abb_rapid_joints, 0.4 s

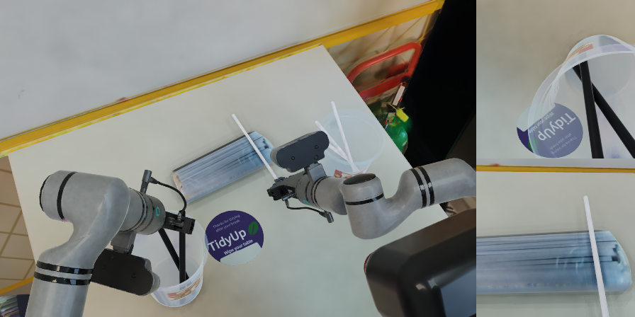R joints 55 108 -144 -84 -165 -72 261, 439 -58 49, 61 5 -79, 9 -100 0, 4. L joints -39 -81 96 91 107 91 4, 383 171 168, 20 -35 -92, 67 73 -13, 20. Camera 7 233 973, 48 -22 -85, -41 -91 0
T_ROB_R: MoveAbsJ [54.7,107.7,-144.5,-84.3,-165.2,-71.6,261.1], vmax, fine, tool0;
T_ROB_R: g_MoveTo 4.5;
T_ROB_L: MoveAbsJ [-39.5,-81.4,95.8,91.4,107.3,90.5,3.6], vmax, fine, tool0;
T_ROB_L: g_MoveTo 20.0;

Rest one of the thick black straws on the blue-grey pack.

T_ROB_R: MoveAbsJ [56.7,106.4,-147.2,-84.4,-163.5,-70.9,264.2], vmax, fine, tool0;
T_ROB_R: g_MoveTo 3.1;
T_ROB_L: MoveAbsJ [-39.4,-82.3,96.6,90.7,108.2,89.7,4.0], vmax, fine, tool0;
T_ROB_L: g_MoveTo 7.0;
